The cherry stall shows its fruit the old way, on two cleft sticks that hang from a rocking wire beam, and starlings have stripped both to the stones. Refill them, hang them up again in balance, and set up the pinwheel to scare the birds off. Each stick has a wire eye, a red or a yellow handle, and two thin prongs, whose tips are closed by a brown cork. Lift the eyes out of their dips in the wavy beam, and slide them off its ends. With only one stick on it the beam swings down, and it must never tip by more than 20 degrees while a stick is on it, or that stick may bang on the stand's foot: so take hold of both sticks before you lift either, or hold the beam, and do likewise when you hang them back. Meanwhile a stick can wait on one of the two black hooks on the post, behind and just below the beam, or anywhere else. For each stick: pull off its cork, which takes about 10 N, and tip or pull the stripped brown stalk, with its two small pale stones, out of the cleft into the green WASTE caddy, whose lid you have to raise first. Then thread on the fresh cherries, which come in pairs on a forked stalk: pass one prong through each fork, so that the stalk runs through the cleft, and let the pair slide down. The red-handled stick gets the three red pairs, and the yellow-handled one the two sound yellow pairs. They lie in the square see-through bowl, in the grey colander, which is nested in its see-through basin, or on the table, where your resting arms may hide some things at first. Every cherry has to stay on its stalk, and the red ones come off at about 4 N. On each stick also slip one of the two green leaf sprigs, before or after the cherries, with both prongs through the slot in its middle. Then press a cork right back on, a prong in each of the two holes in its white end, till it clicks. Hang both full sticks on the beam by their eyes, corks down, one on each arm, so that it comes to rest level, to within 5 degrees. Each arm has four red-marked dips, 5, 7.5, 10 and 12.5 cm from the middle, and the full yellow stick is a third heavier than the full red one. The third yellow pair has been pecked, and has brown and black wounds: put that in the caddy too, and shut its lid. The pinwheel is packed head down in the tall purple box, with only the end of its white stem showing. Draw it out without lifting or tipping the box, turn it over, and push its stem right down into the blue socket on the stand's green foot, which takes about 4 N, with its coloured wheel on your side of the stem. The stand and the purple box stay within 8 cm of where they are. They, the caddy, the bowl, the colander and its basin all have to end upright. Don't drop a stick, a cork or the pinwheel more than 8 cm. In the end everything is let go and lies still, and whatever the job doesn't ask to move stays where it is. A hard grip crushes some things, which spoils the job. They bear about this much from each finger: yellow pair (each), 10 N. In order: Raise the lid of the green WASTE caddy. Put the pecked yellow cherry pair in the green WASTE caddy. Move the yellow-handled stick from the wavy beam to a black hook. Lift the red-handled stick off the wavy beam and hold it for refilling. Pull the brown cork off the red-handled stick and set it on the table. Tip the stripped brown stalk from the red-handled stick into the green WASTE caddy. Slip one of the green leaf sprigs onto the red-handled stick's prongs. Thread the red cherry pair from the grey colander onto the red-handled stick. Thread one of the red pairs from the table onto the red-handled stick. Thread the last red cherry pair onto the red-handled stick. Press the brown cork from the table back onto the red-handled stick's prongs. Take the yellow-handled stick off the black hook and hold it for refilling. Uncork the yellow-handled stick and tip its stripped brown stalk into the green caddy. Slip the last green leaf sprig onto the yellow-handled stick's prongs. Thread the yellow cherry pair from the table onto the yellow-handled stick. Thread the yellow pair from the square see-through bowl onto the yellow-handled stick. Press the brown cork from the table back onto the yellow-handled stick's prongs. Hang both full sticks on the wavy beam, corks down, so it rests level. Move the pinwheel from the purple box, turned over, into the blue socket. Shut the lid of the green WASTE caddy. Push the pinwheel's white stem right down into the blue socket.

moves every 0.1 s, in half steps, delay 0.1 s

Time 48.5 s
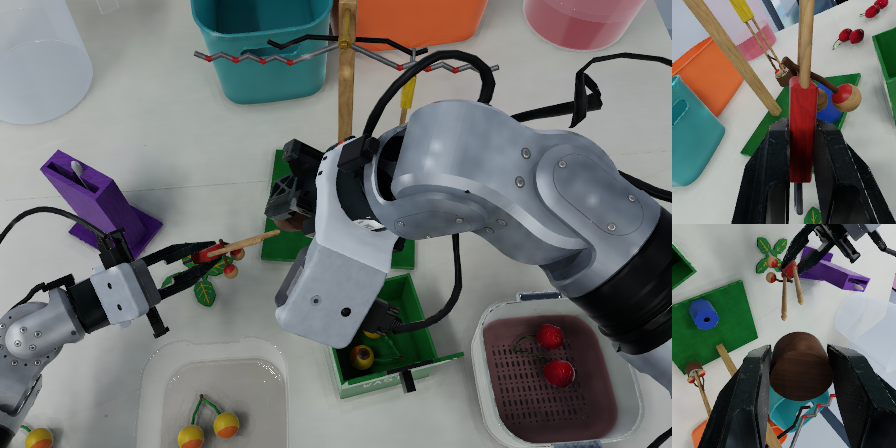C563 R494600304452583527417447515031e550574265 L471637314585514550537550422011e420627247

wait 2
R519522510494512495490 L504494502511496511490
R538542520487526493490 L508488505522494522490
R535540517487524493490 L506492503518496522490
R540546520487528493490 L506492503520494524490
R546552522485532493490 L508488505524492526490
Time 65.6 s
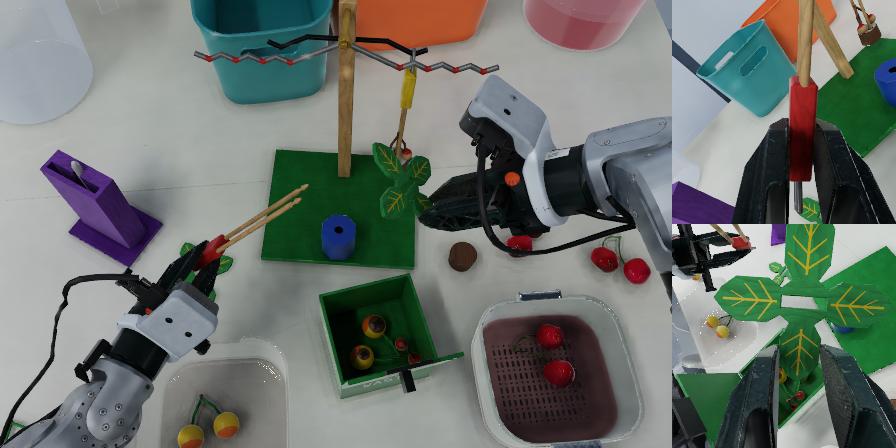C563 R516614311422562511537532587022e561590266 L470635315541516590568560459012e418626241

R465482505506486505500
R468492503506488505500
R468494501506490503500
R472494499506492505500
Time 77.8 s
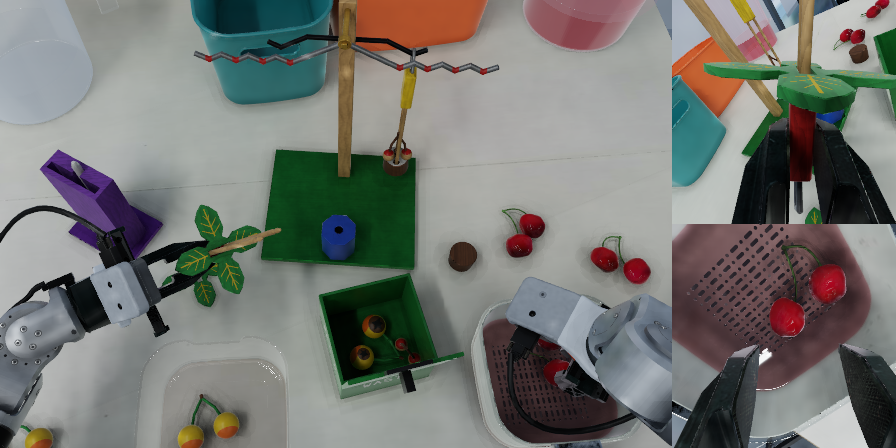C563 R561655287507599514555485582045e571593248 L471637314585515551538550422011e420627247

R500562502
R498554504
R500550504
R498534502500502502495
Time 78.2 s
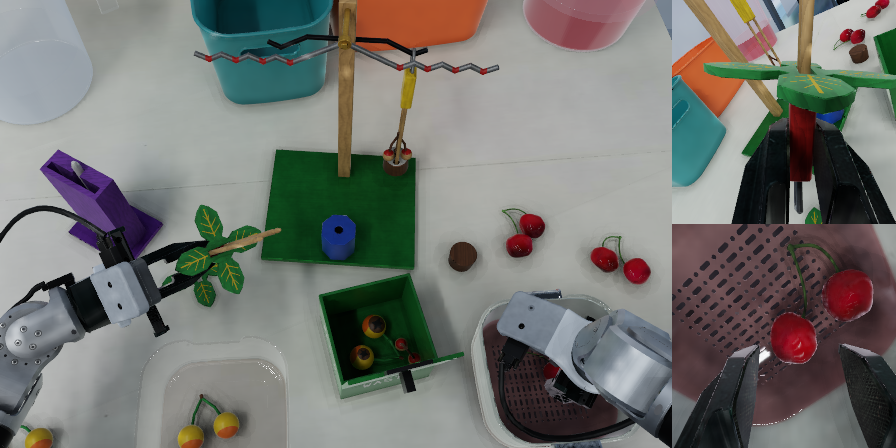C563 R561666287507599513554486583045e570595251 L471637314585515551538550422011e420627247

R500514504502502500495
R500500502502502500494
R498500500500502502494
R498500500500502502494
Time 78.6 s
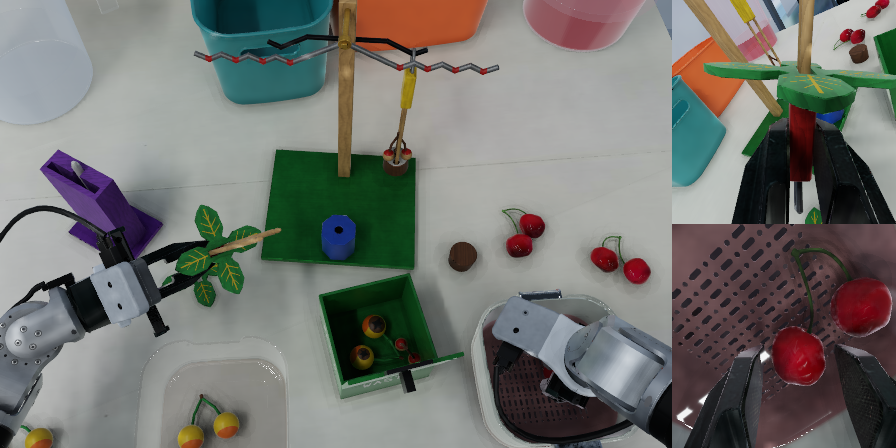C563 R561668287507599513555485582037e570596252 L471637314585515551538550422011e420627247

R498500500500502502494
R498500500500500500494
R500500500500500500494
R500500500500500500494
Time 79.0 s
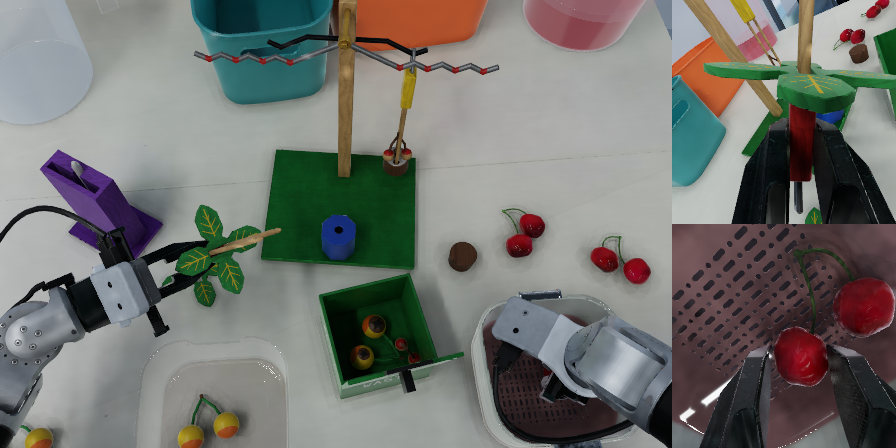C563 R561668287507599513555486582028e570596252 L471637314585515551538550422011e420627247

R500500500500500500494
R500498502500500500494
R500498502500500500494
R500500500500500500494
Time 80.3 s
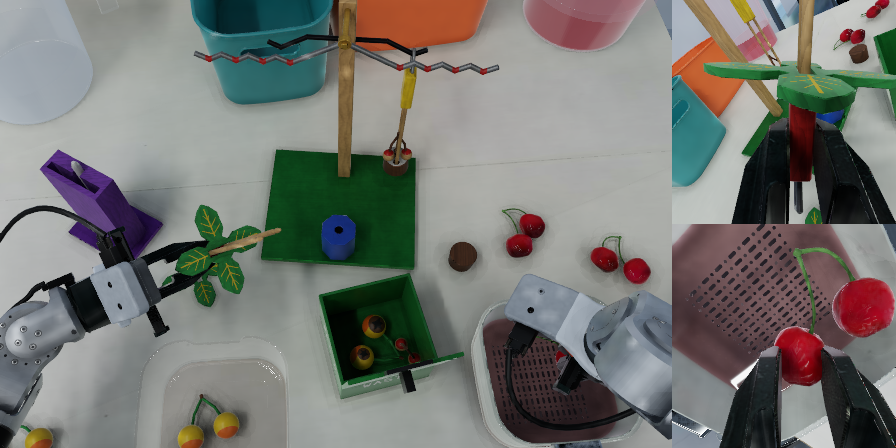C563 R560649287504599513555487583019e570592248 L471637314585515551538550422011e420627247

R434400516513472509500
R410418520515464515500
R402426523516460518500
R400430521516460520500
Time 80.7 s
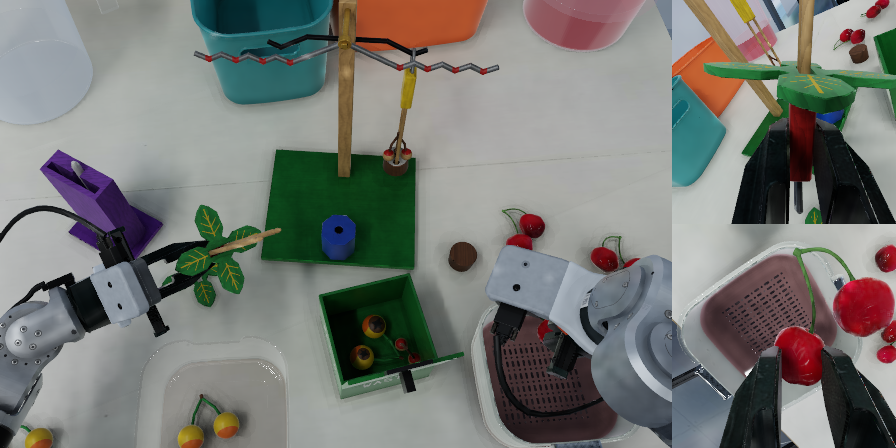C563 R547633290493598521539484590019e569590249 L471637314585515551538550422011e420627247

R398430519516458522500
R396430521516458522500
R396428521516460522500
R396426521516460522500
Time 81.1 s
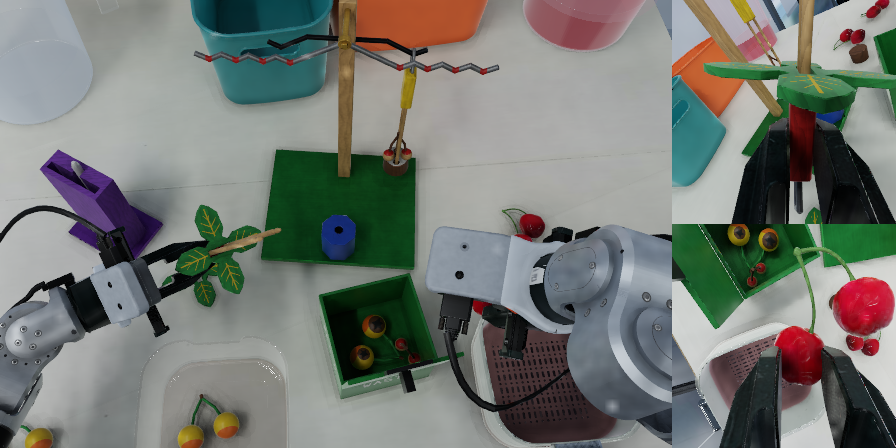C563 R529622294476594525517479596019e566587255 L471637314585515551538550422011e420627247

R398426521516460524500e470490547
R398426521518460524500e465492549
R398422523520460524500
R426442521516474518500
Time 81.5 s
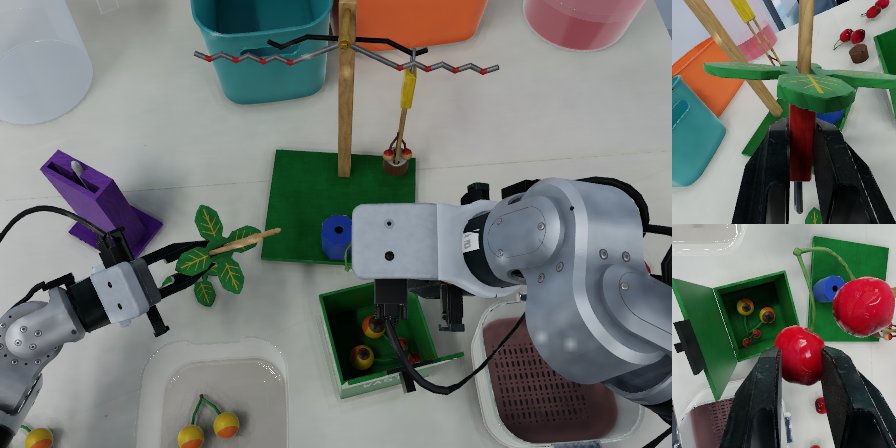C563 R512612297458588524496472596019e560585263 L471637314585515551538550422011e420627247

R454470518511486511500
R475488514507494507500
R479494512506496505500
R481496510506496505500
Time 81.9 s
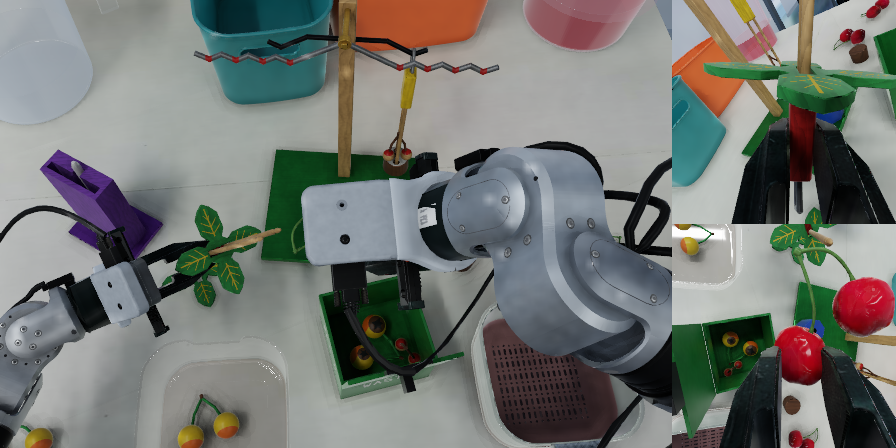C563 R505609300453585523490469594019e557584267 L471637314585515551538550422011e420627247

R483498509504496504500
R483496507504496504500
R481496506504496504500
R488494505
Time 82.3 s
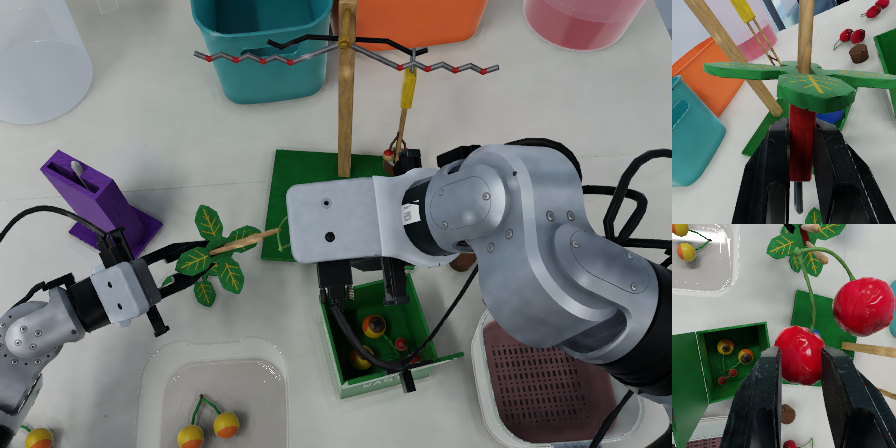C563 R502610301451584523489468594019e555585269 L471637314585515551538550422011e420627247

R494494503
R498494504
R498494504
R498494502
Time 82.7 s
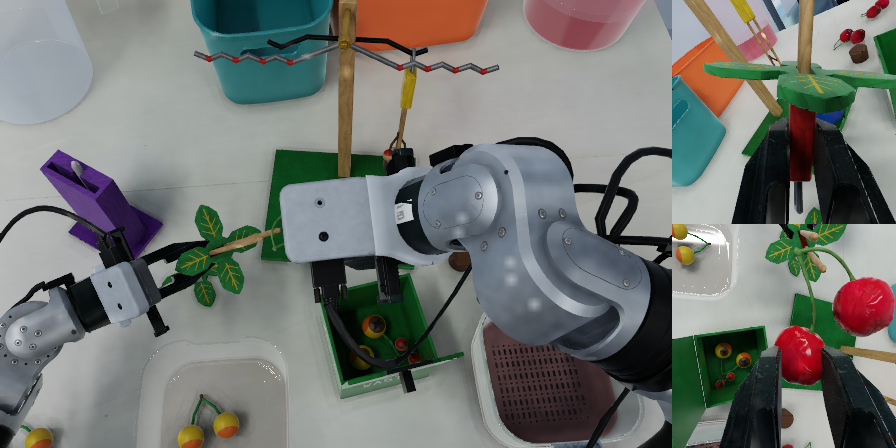C563 R502610301450584523489467594019e555585269 L471637314585515551538550422011e420627247

R498494502
hold
hold
hold
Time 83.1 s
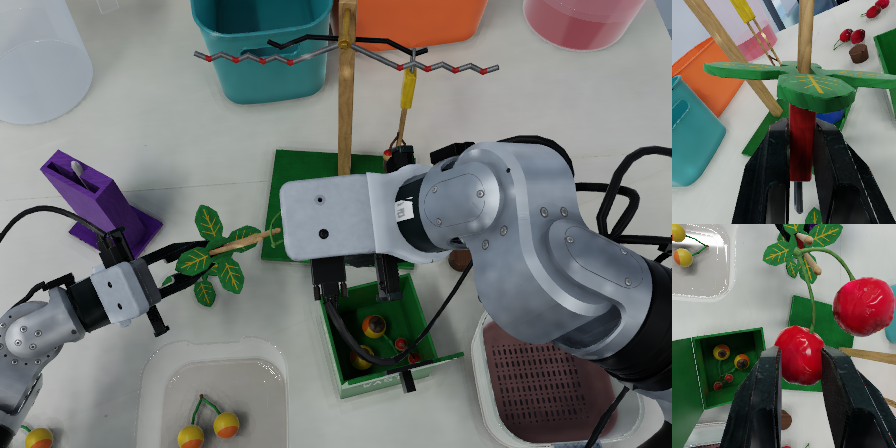C563 R502609301450583524489467594019e555585269 L471637314585515551538550422011e420627247

hold
R499506506502498498500
R501514512502496498500
R497520516
R495524514
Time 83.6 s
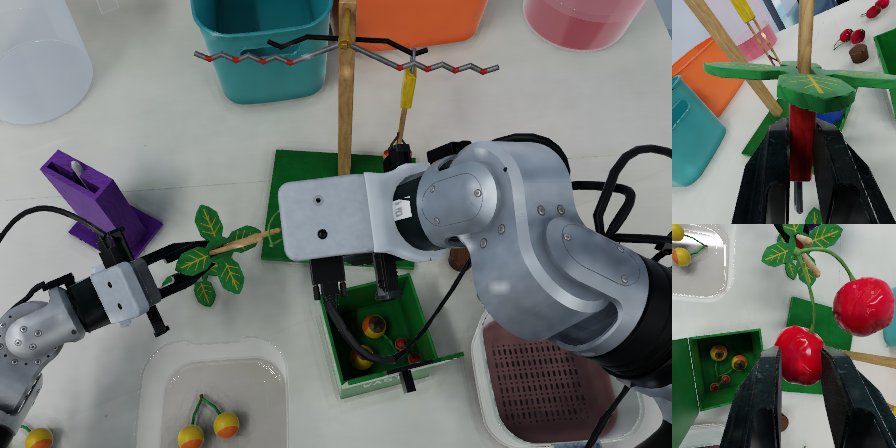C563 R501611302449583523487466593019e555586270 L471637314585515551538550422011e420627247

R489526511
R489526511
R489522507
R493520505
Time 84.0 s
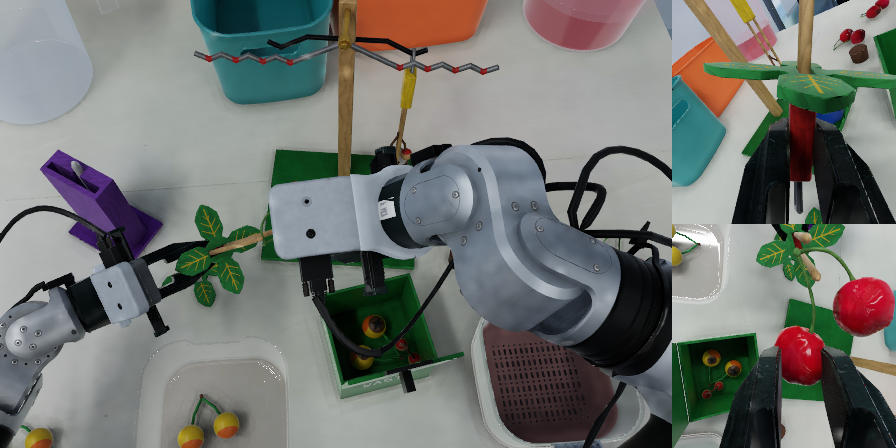C563 R499614304449583524487465593019e554587271 L471637314585515551538550422011e420627247

R494518503
R494520503
R494520503
R494520503
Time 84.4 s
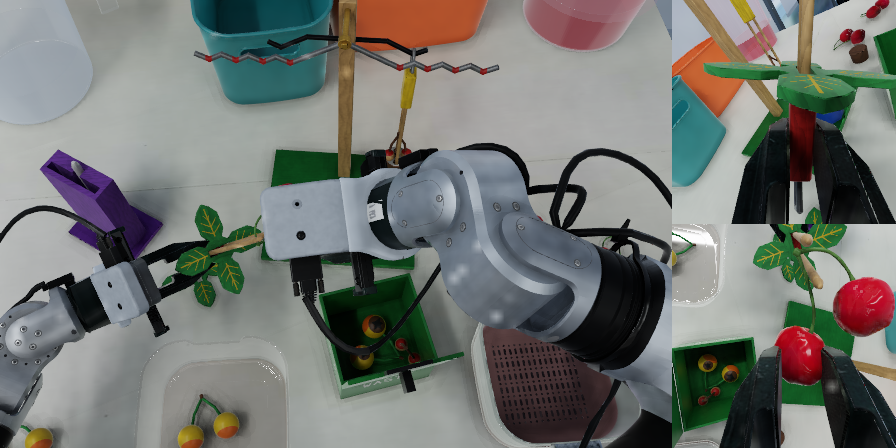C563 R497617305449583524487465593019e553588273 L471637314585515551538550422011e420627247

R494516501
R498510500498500500528
R502508500498500498528
R502506498498500498518
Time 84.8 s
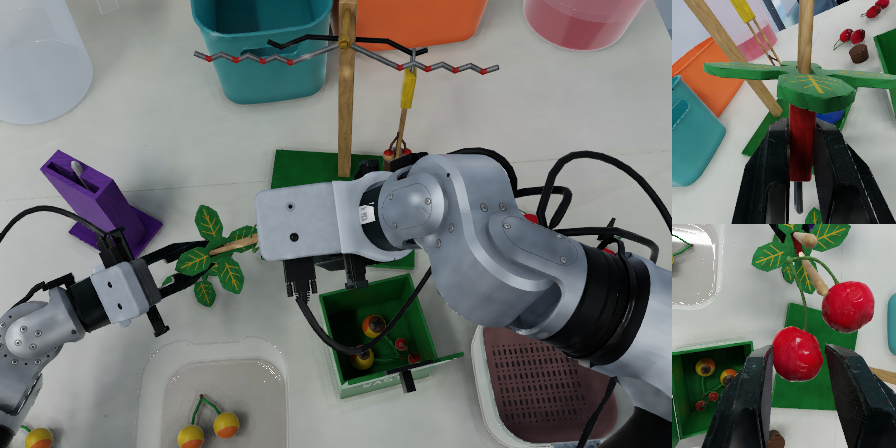C563 R496618306449583524487465593044e552589273 L471637314585515551538550422011e420627247

R502504500
hold
hold
hold
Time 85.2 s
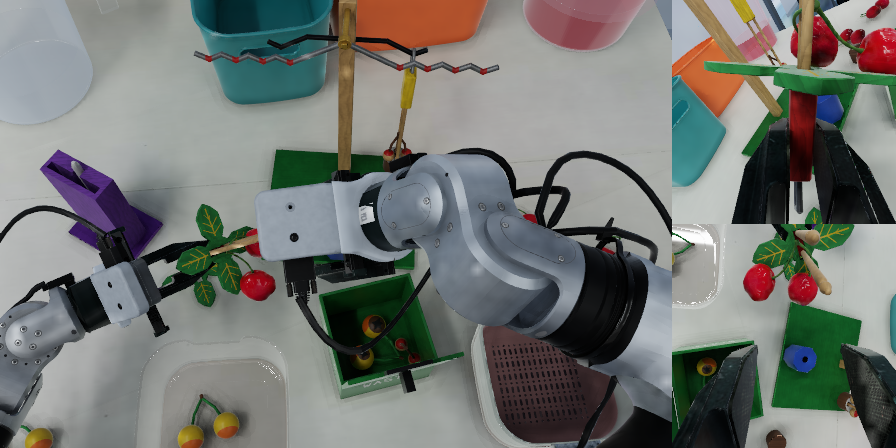C563 R496619305450583523487466593047e552589273 L471637314585515551538550422011e420627247

hold
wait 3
R527462486
R553424473
R569452488501498490500
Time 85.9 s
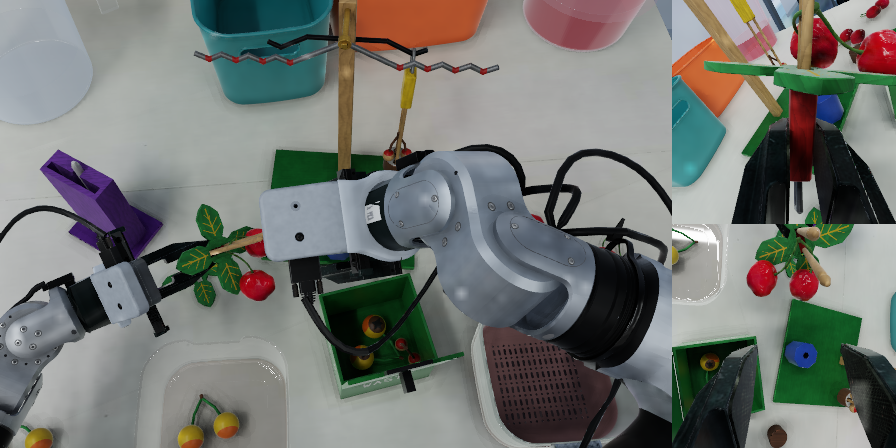C563 R501612304450583524487465593047e554588271 L471637314585515551538550422011e420627247

R568506506498492478500
R566542520497490472500
R566550526497490470500
R566554528497490470500
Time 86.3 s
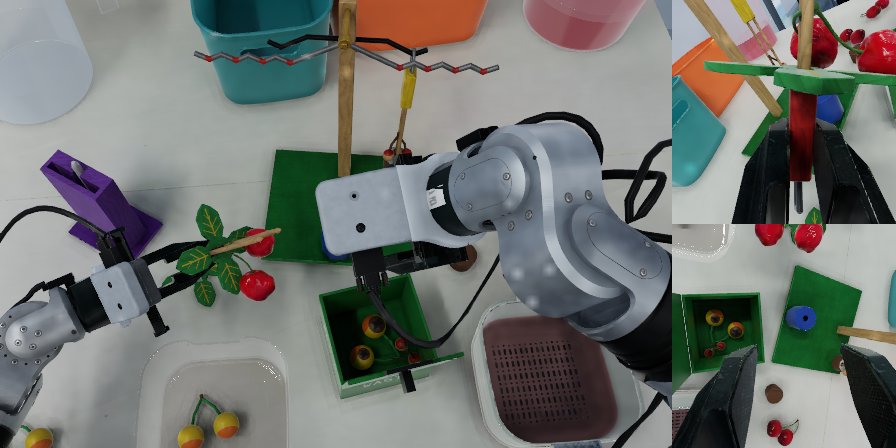C563 R512614306461589522478468592047e558587267 L471637314585515551538550422011e420627247

R564556530499490470500
R566554530499490470500
R566554530499488470500
R566554530499488470500
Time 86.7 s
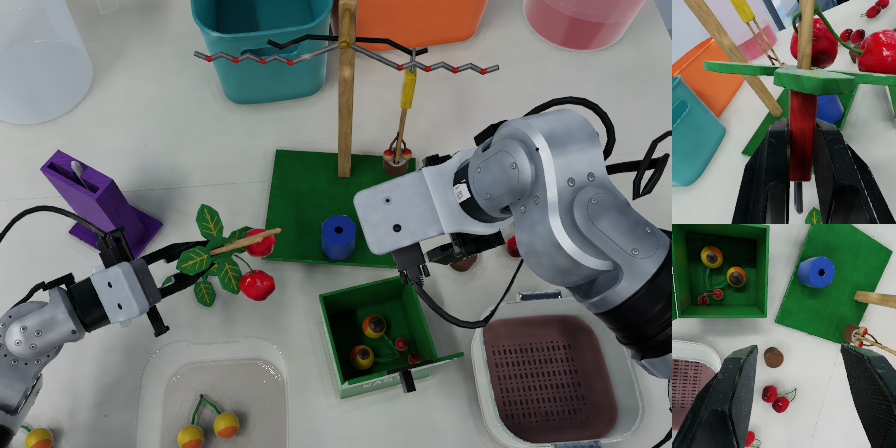C563 R524623311476595519467474591047e559589267 L471637314585515551538550422011e420627247

R566554528499490470500e498502504
R564554528499490470500e495502506
R564556528497490470500
R564556528497488470500
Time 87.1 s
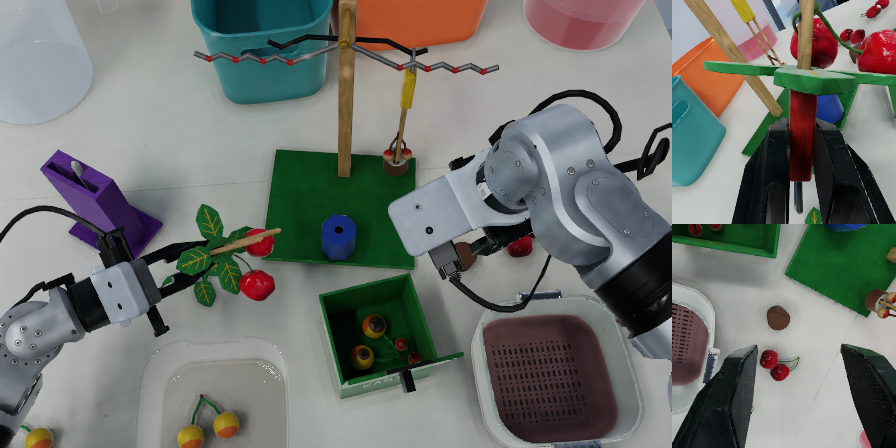C563 R535631316493598518457481588047e558590268 L471637314585515551538550422011e420627247

R564554528499488470500
R564552528499490470500
R564552528499490472500
R564552530499490472500
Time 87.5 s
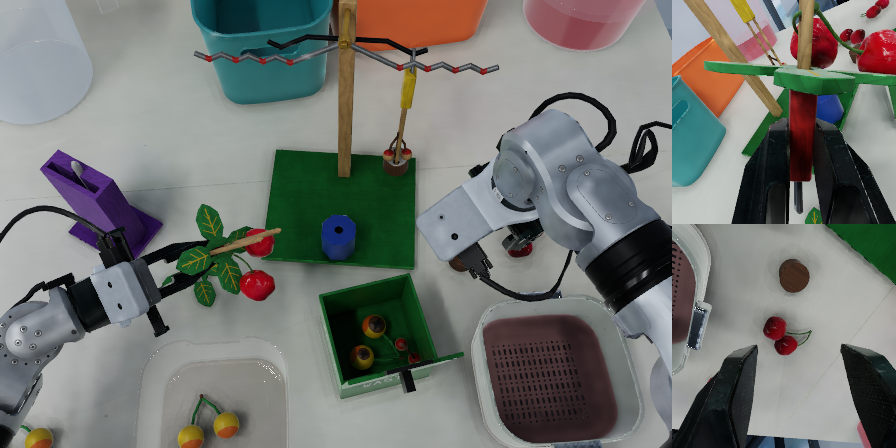C563 R546640321510598517448491585047e557593271 L471637314585515551538550422011e420627247

R562548528500490474500
R543534518500492480500
R533532511499496486500
R523534508499496490500
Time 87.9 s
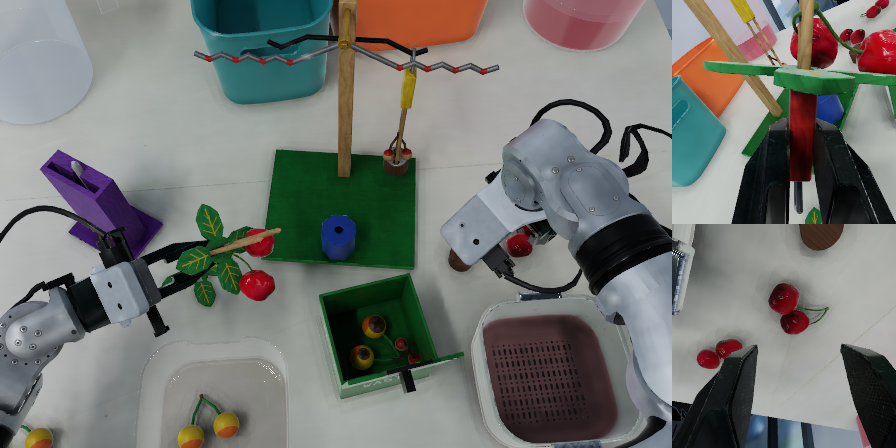C563 R554646325522596518443498582047e555597274 L471637314585515551538550422011e420627247

R521536508499498492500
R517530508499498494500
R514526505501498494500
R514520503
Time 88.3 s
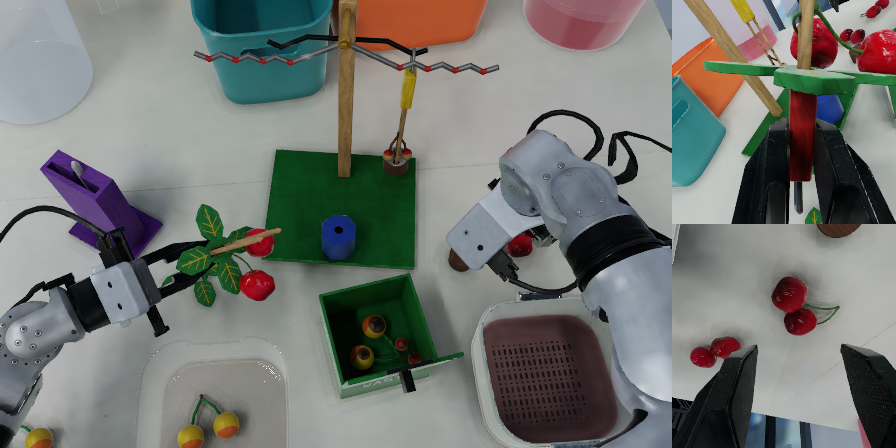C563 R557651327526595518442501581047e553599275 L471637314585515551538550422011e420627247

R512518501500500496500
R510518503498500496500
R510518503
R510518501498498496500
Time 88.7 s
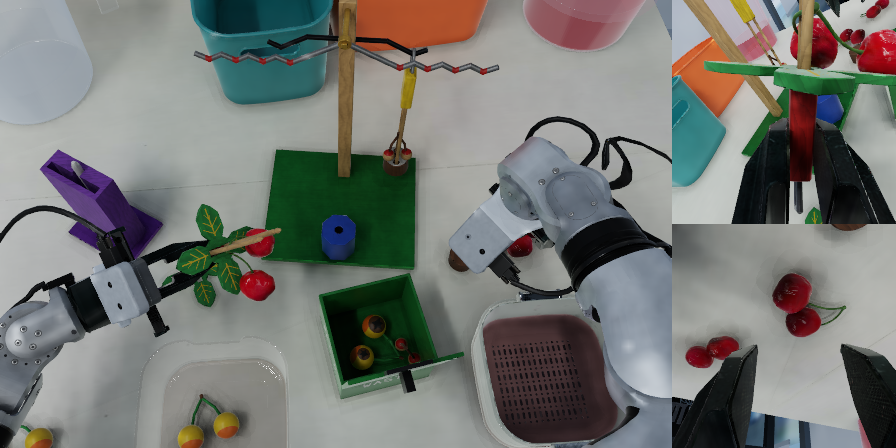C563 R558654328528594518441502581047e553600276 L471637314585515551538550422011e420627247

R510512499
R504508498
R502506498
R502506498
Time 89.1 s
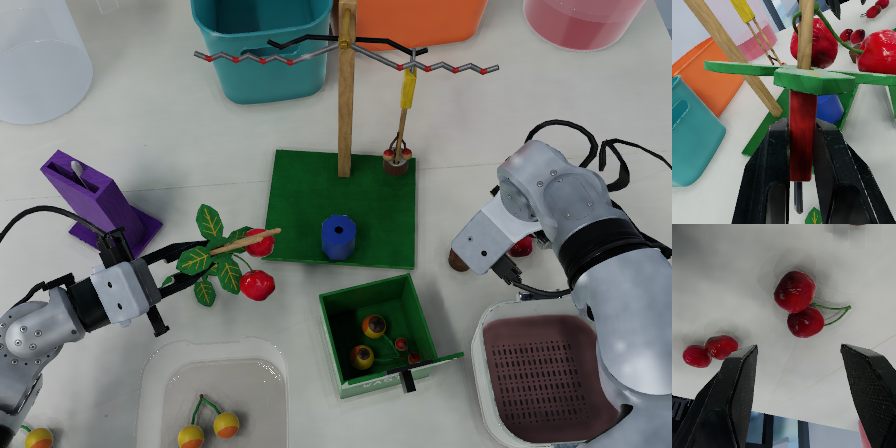C563 R559655328529594519441503580047e552601276 L471637314585515551538550422011e420627247

R502504498
R500504496
R500504498
hold
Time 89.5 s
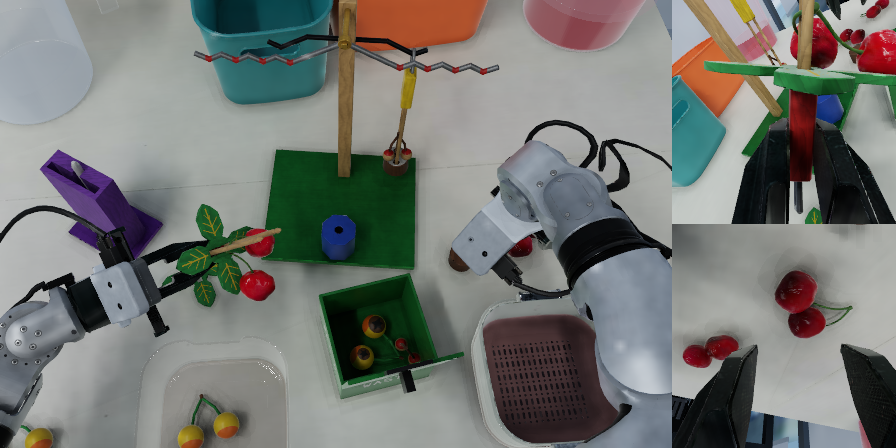C563 R559655328529594518440503580047e552601276 L471637314585515551538550422011e420627247

hold
hold
hold
R500500502513506507500
R502500504527510512500
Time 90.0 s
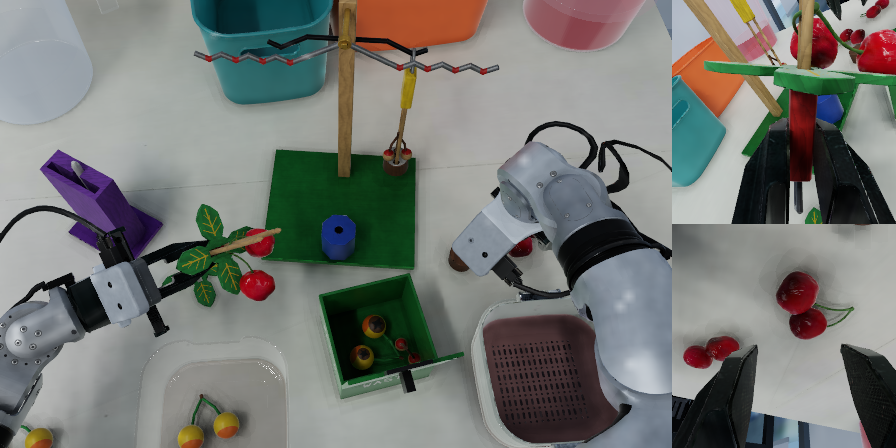C563 R560655328529594519441501581047e554601275 L471637314585515551538550422011e420627247

R501498506537514517500
R495496512541512518500
R495494514543512516500
R497492514543512516500
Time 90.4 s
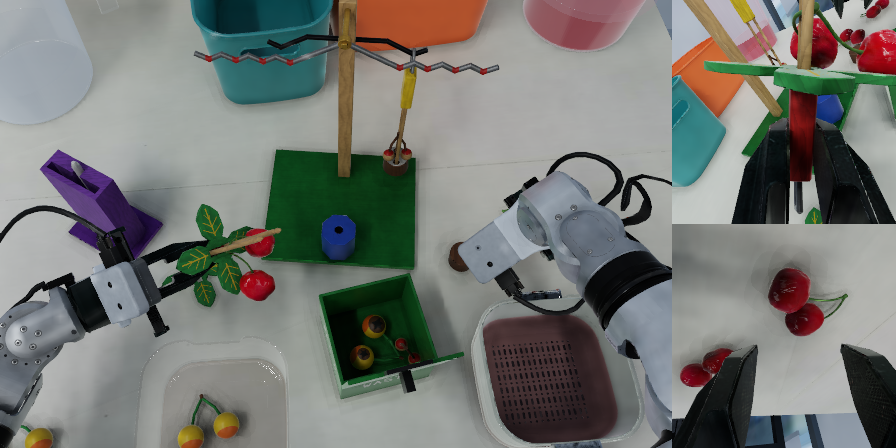C563 R561657328522591536450478584047e560601270 L471637314585515551538550422011e420627247

R495490512538540528500
R495488510530568541500
R493488507525586553500
R495490506523592554500
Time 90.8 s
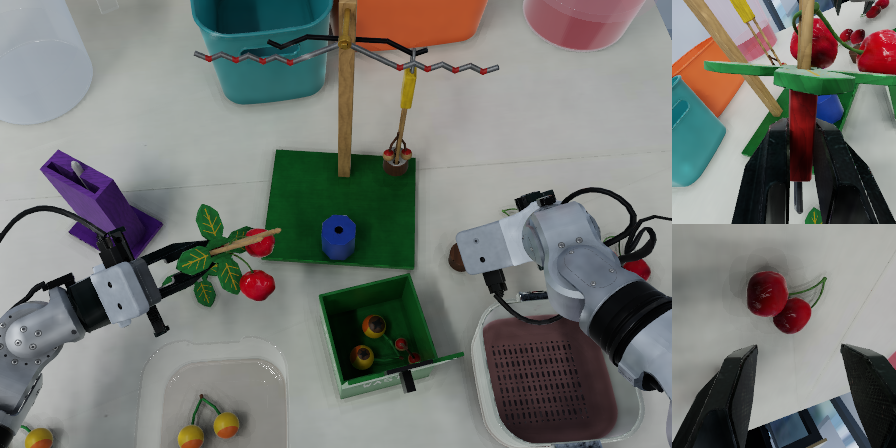C563 R560658328519587546486456589047e562603268 L471637314585515551538550422011e420627247

R496492504523592554500
R498492504521594554500
R500490502521594554500
R500488502521594554500e487546511
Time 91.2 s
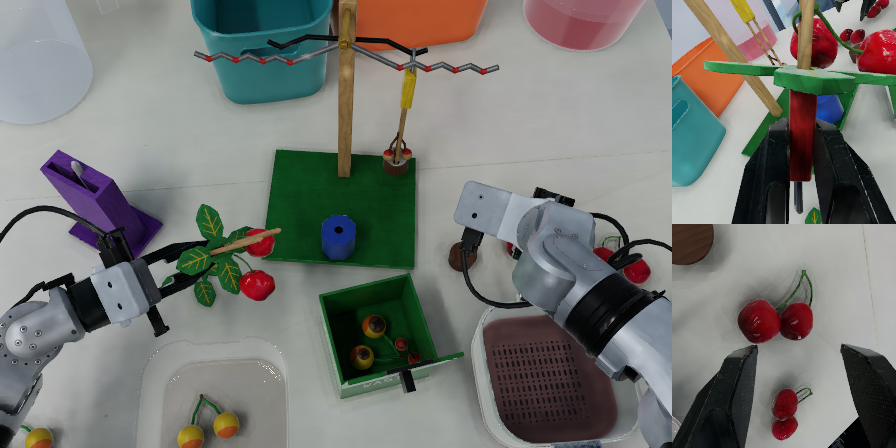C563 R557659328517587547547451573047e560608270 L471637314585515551538550422011e420627247

R500488502523594554500e483554511
R501482506525594554500
R503478506525594556500
R504482502523592556500
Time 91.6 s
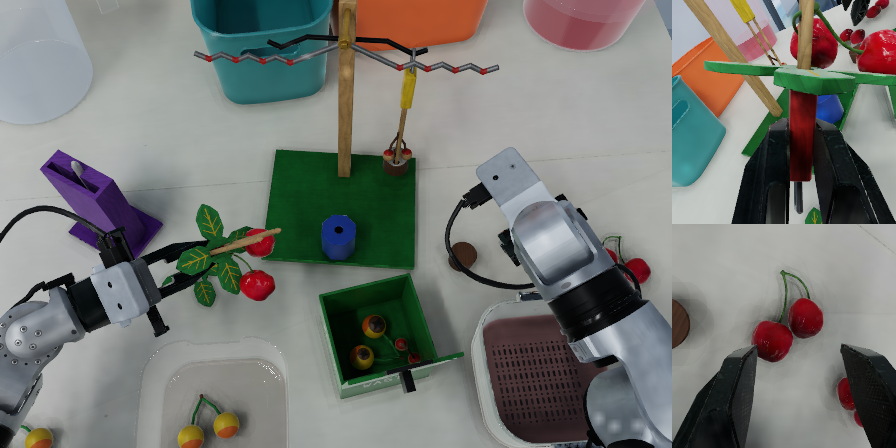C563 R555660328518587547590467528047e555617272 L471637314585515551538550422011e420627247

R506482501523592556500
R510484499523594554500
R510486499517562538500
R510490499508530519500
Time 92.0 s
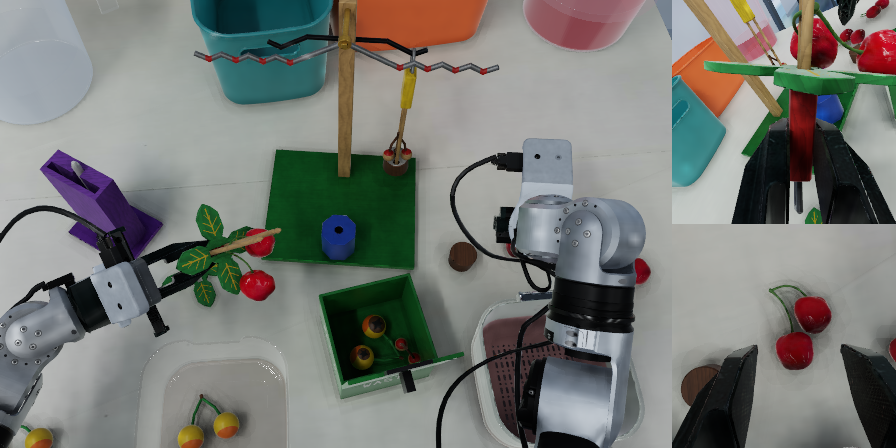C563 R552658330514587548597497477047e548626274 L471637314585515551538550422011e420627247

R520486500504510500500
R508490503
R504488504
R501488506504498496500
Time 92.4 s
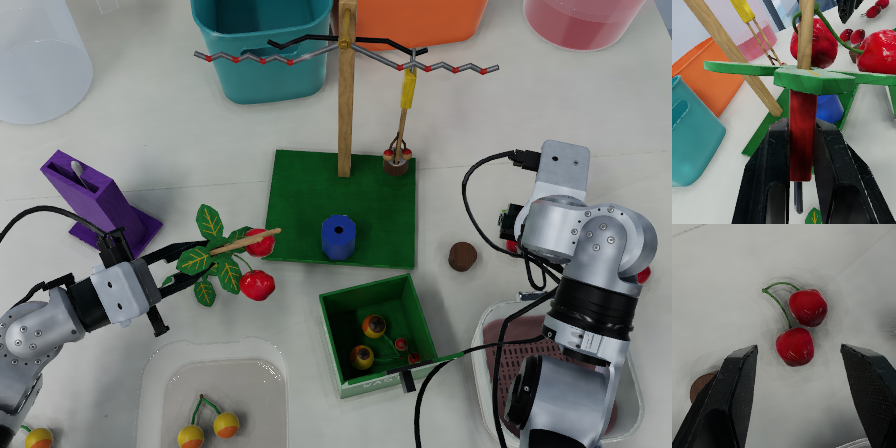C563 R554658329516587547596498472047e547627274 L471637314585515551538550422011e420627247

R501488506
R500492504
R500496502
hold
